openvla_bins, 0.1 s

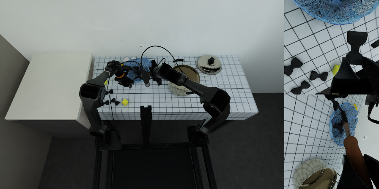R 63 -128 893, -21 -11 97, -30 -94 -17, 30. L -98 -62 1035, 29 43 85, 89 21 -41, 32. Camera 1008, -2 -46 -89

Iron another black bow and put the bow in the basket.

128 128 128 128 128 128 0 128 128 128 128 128 128 0
